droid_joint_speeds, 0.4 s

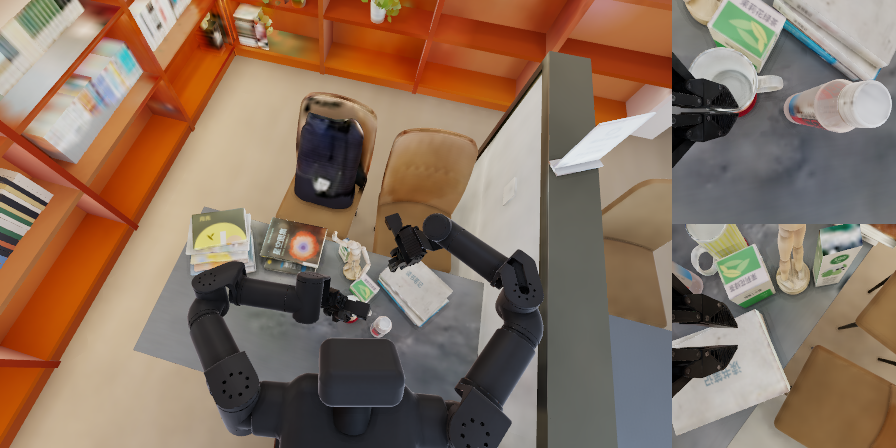R joints -97 -38 106 -84 -150 64 -53, 440 -161 161, 0 0 -100, 42 -91 0, 23. L joints -67 39 -90 -135 33 72 -31, 260 6 94, -9 -33 -94, -97 24 0, 7. Camera 79 45 1292, 41 3 -91, 9 -100 1

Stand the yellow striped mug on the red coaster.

[0.00, 0.00, 0.00, 0.00, 0.00, 0.00, 0.00, 0.80, 0.00, 0.01, -0.01, 0.00, 0.00, -0.02, 0.00, 0.75]
